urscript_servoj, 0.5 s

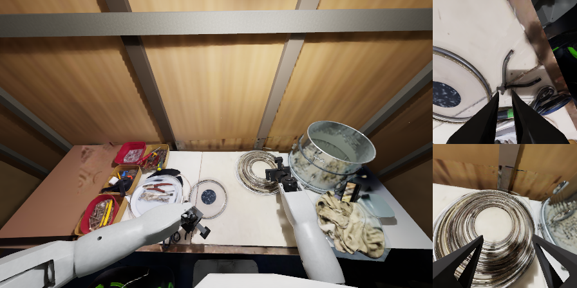R joints 6 -9 1 97 1 -39 1, 594 -289 124, 78 -8 -62, 3 -99 17, 89. L joints 23 55 -73 -111 -43 21 67, 319 187 51, 1 0 -100, -79 62 0, 23. Torso joints -100. Base. Camera 156 62 861, 66 1 -75, 0 -100 -1
servoj([0.1036, -0.1647, 0.0102, 1.6877, 0.0138, -0.6889, 0.0102]) # right
rq_move(3) # right
servoj([0.4007, 0.9571, -1.2660, -1.9457, -0.7432, 0.3688, 1.1679]) # left
rq_move(191) # left
set_torso([-0.100])
set_base([0.000, 0.000, 0.0000])

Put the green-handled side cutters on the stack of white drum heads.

servoj([0.3967, 0.9422, -1.2754, -1.9317, -0.7520, 0.3701, 1.1612]) # left
rq_move(187) # left
set_base([0.000, 0.000, -0.0007])
